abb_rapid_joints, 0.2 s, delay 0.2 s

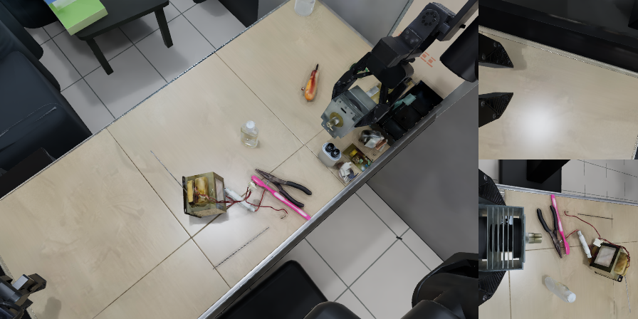R joints 75 -87 -73 -92 -35 -7 86, 358 -417 191, -2 57 -82, 100 2 -1, 72. L joints -90 74 -89 -102 158 41 74, 443 361 132, 17 6 -98, 32 -95 0, 32. Camera 212 -8 904, 26 -19 -95, -59 -81 0
T_ROB_R: MoveAbsJ [74.8,-86.7,-73.3,-91.9,-35.1,-6.7,86.5], vmax, fine, tool0;
T_ROB_R: g_MoveTo 72.0;
T_ROB_L: MoveAbsJ [-90.1,74.3,-89.4,-102.1,158.1,40.9,74.1], vmax, fine, tool0;
T_ROB_L: g_MoveTo 32.3;

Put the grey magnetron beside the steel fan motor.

T_ROB_R: MoveAbsJ [82.3,-95.1,-66.2,-70.8,-38.8,-27.0,83.4], vmax, fine, tool0;
T_ROB_R: g_MoveTo 31.1;
T_ROB_L: g_MoveTo 32.1;
